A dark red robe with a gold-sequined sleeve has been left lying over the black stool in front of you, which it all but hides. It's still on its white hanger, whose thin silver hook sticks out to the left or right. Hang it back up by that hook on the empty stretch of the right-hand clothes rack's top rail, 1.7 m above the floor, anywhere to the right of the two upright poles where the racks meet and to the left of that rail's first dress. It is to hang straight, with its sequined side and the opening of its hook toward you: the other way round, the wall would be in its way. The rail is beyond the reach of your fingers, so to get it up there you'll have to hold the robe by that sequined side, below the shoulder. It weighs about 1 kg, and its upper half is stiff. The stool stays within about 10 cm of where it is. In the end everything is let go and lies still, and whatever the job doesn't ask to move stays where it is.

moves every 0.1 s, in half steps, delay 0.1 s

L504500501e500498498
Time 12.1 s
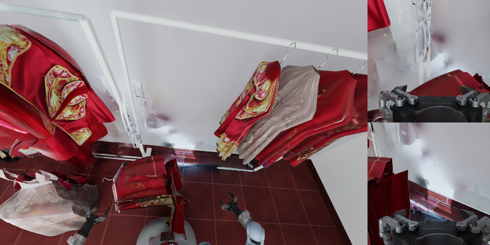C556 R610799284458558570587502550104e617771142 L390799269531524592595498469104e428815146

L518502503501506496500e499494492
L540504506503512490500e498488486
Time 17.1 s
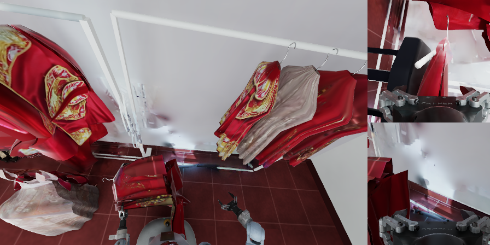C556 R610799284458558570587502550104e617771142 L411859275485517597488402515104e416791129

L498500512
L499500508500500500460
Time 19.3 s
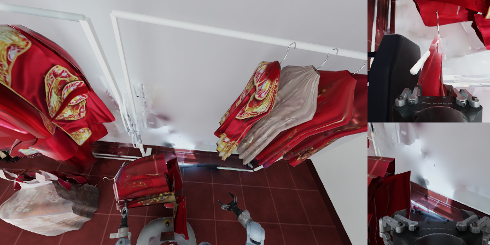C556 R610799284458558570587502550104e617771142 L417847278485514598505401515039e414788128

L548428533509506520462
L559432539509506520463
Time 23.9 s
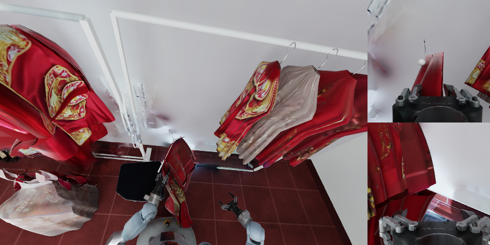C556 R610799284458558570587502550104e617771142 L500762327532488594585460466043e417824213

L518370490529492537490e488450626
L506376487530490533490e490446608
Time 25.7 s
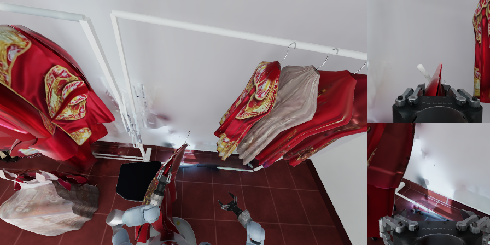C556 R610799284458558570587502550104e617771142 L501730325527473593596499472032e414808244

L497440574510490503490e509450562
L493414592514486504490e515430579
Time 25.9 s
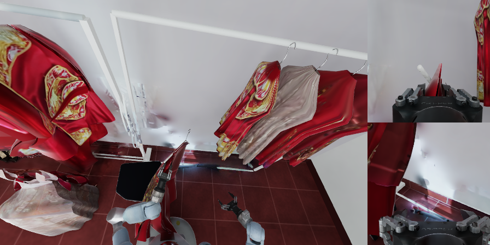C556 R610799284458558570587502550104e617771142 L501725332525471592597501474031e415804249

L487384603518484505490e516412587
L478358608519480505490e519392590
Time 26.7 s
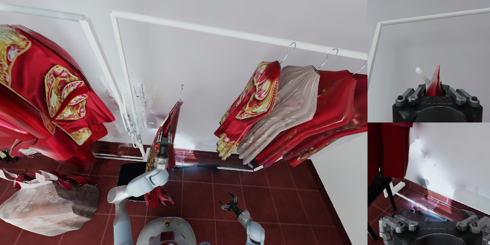C556 R610799284458558570587502550104e617771142 L490653363502446584600507502029e424753277

L438270481523480493490e526344500
L440290465521482493490e524360487
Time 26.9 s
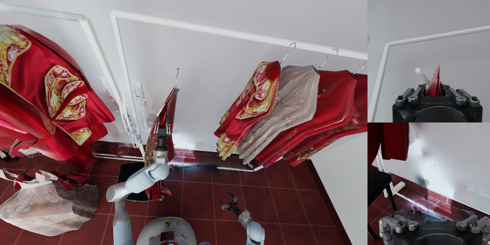C556 R610799284458558570587502550104e617771142 L485630362496439579599505509029e427738277

L444318457517484492490e523378479
L450350454515486492490e520400477
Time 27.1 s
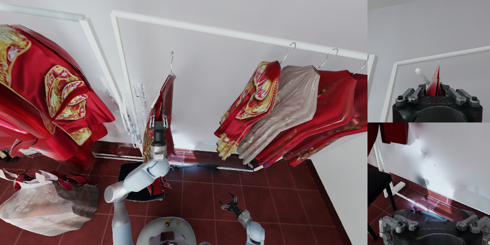C556 R610799284458558570587502550104e617771142 L481611357491434575599502514029e430726276

L461390462511490494490e513426480
L473436478505494497490e506456485
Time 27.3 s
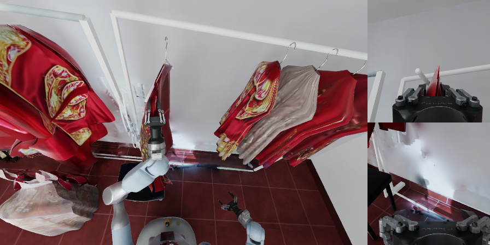C556 R610799284458558570587502550104e617771142 L477598352487431571598499518028e431717274

L485476494e501482494
L490496503
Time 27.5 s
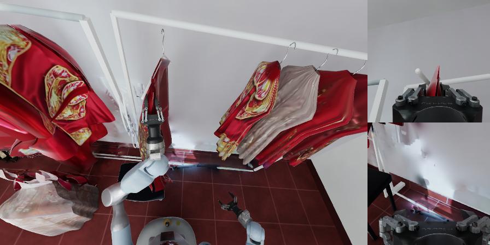C556 R610799284458558570587502550104e617771142 L476596351486431571598499518028e432715273

L491500505
L492498503
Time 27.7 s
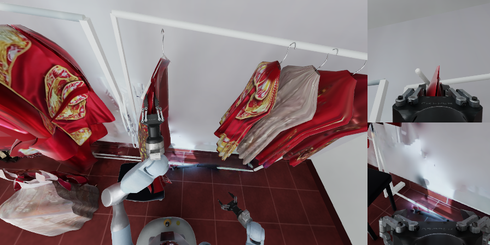C556 R610799284458558570587502550104e617771142 L476596352486431571598499518028e432715273

L492498503
L494498501
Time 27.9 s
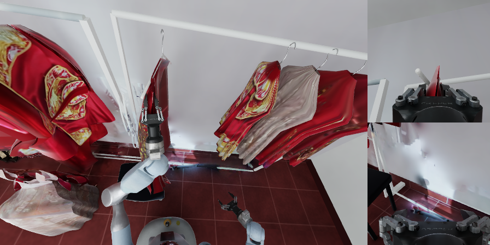C556 R610799284458558570587502550104e617771142 L476596352486431571598499518028e432715273

L494498499
L496498499
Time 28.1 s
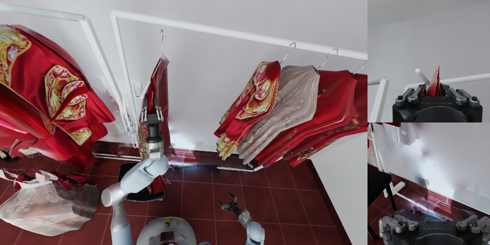C556 R610799284458558570587502550104e617771142 L476596352486431571598499518028e432715273

L496498499
hold
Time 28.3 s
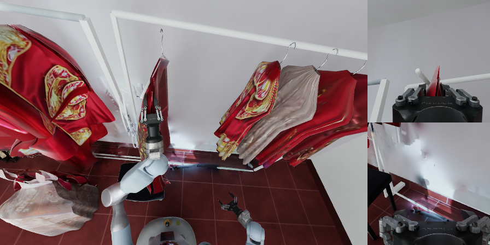C556 R610799284458558570587502550104e617771142 L475596352486431571598499519028e432715273

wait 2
L505498509
L510496518
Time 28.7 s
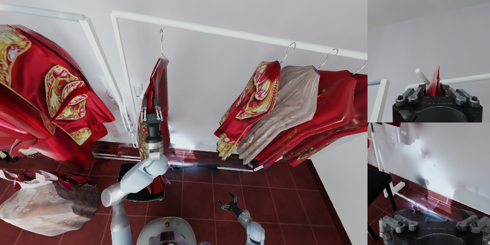C556 R610799284458558570587502550104e617771142 L475596353485431571598498519028e432715273

L525488536
L535484552e536460489
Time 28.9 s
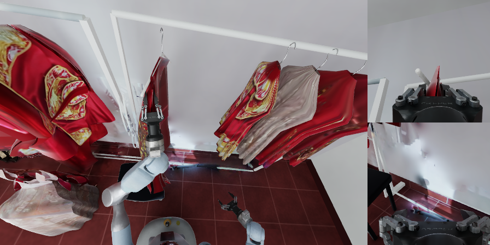C556 R610799284458558570587502550104e617771142 L477595356486431571598498518028e434713273

L533476549e539450483
L527466538
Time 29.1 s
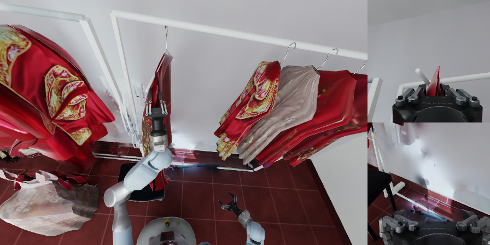C556 R610799284458558570587502550104e617771142 L482592362486431571598499518028e440707271

L517454519
L517448509
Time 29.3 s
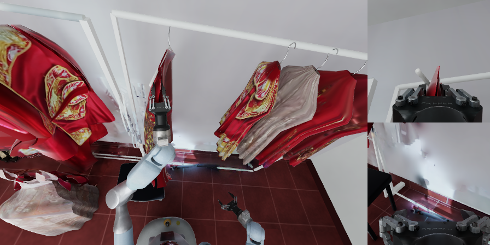C556 R610799284458558570587502550104e617771142 L484587364486431571598499518028e445703269

L512446500
L511450496
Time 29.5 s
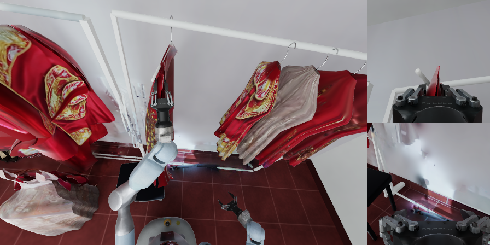C556 R610799284458558570587502550104e617771142 L486583364486431571598499518028e448700268

L504468486e514464476
L501482478e490476482
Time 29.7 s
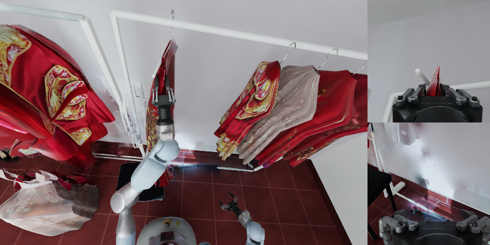C556 R610799284458558570587502550104e617771142 L486580363486431571598498518028e450696266

L498494469
L499500465
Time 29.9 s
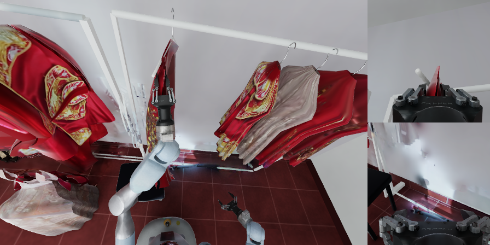C556 R610799284458558570587502550104e617771142 L485578359485431571598498519028e448695265

L503506468
L506510475
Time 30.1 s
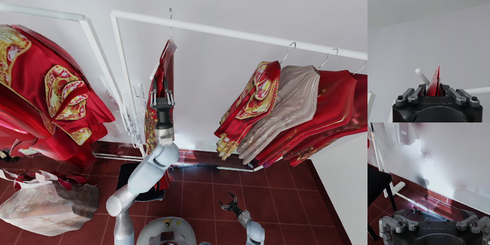C556 R610799284458558570587502550104e617771142 L485579356485431571598498519028e446695265

L501508478e473496492
L501508478e471492490
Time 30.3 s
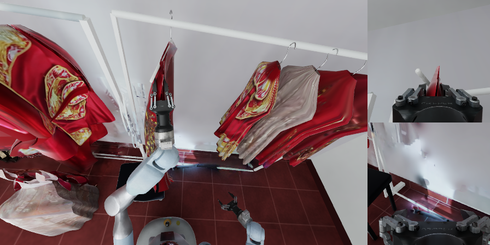C556 R610799284458558570587502550104e617771142 L485580354485431571598498518028e443695264

L500502472
L500500472
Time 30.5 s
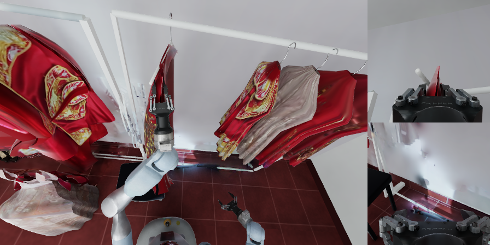C556 R610799284458558570587502550104e617771142 L485580352485431571598498519028e441695263

L503508480
L502514486
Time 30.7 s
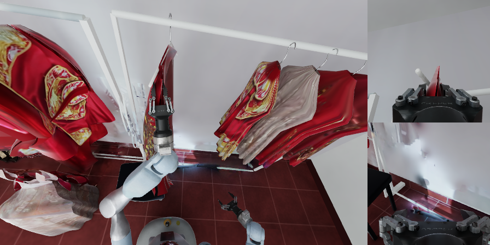C556 R610799284458558570587502550104e617771142 L485581349486431571598499519028e439695263

L503522496e478502497
L502526498e478502497
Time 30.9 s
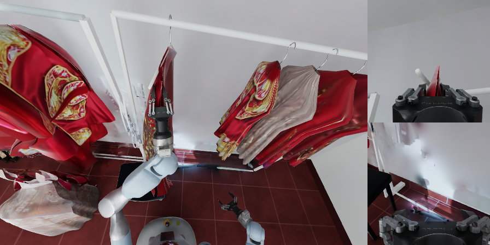C556 R610799284458558570587502550104e617771142 L484583350485431571598498518028e437695263

L508534501502496502490
L511538506502496502490
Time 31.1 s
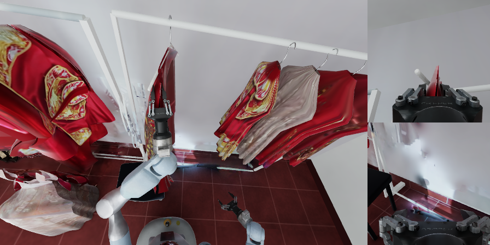C556 R610799284458558570587502550104e617771142 L484585351485431571598498519028e436696264

L514544512501494504490
L514544514501494504490
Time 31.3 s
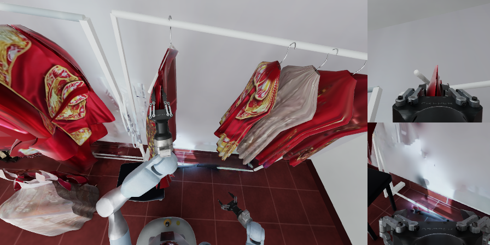C556 R610799284458558570587502550104e617771142 L484589352484431570598499521027e435698265

L514540514
L514534514498498502490e494502501
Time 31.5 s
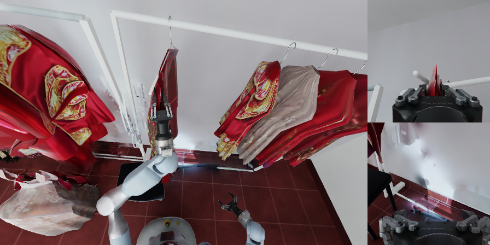C556 R610799284458558570587502550104e617771142 L484593354483430570597499523026e434700265

L512530514e494498497
L510526512499496504490
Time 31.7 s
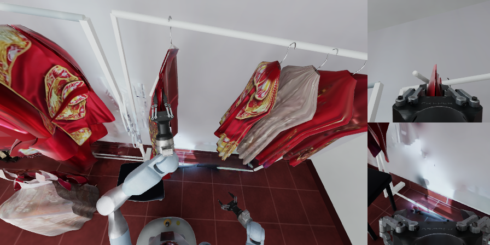C556 R610799284458558570587502550104e617771142 L485594355483430570597499523025e434700265

L508524511
L510524512
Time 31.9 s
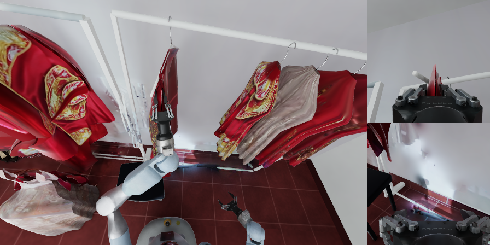C556 R610799284458558570587502550104e617771142 L485595355483430569597500524025e433700265

L510524512
L511522510
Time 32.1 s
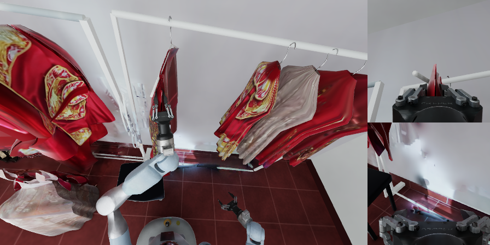C556 R610799284458558570587502550104e617771142 L485596356483430569597500524025e433700266

L510522512496498501490
L510524512e500496498
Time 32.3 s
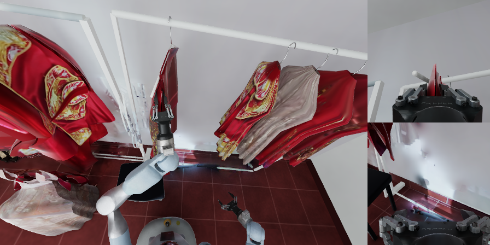C556 R610799284458558570587502550104e617771142 L485597356482430569597500525025e433700265

L510524512e500496498
L509518509
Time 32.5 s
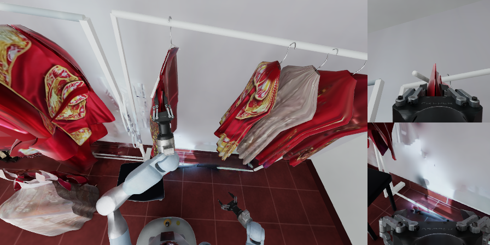C556 R610799284458558570587502550104e617771142 L485598357482430569597500525025e433700265

L509514505
L509512505
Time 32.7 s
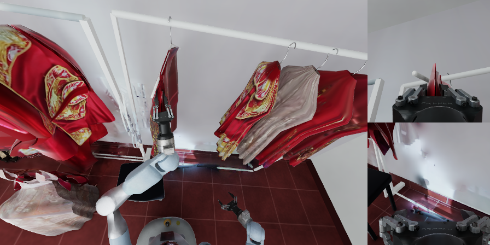C556 R610799284458558570587502550104e617771142 L485598357482430569597500525025e433700265

L509512505
L509512505
L509512505
L509512505
L509512505
L509512505
L509512505
L509512505
L509512505
L509512505
L509512505498498502540
